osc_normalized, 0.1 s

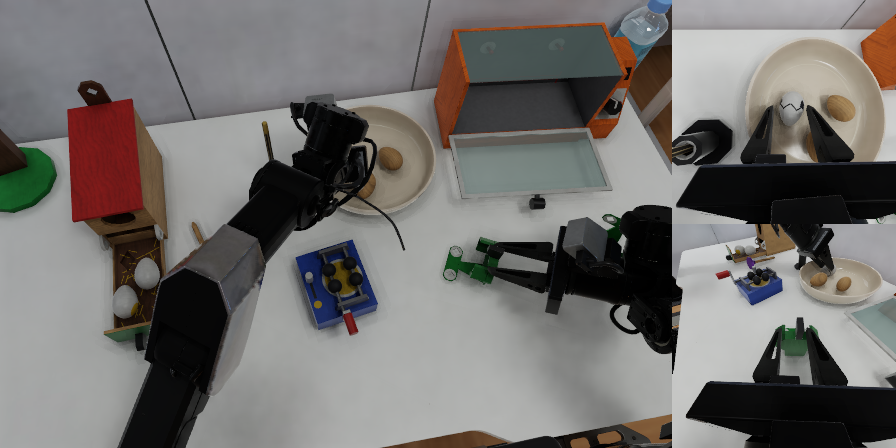R 288 -218 69, 48 83 -29, 86 -51 -1, 34. L 515 -34 36, 66 -30 -69, -21 -96 20, 46. Camera 82 49 673, 44 -8 -89, -18 -98 0

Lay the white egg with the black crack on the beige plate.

[-0.005, -0.016, 0.011, -0.119, 0.074, -0.004, 0.29, -0.140, 0.074, 0.021, 0.114, 0.053, -0.172, 0.20]
